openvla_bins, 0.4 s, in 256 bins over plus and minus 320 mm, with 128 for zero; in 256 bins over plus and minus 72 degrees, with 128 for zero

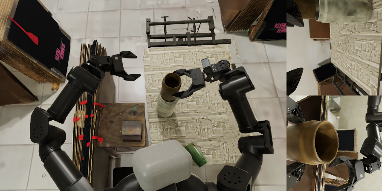R 125 -39 1006, -90 27 35, -14 -92 37, 79. L -16 -148 1066, 83 -5 56, -22 -94 25, 92. Camera 1258, 0 -37 -93

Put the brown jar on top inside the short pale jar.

128 129 131 128 128 128 105 128 128 128 128 128 128 255
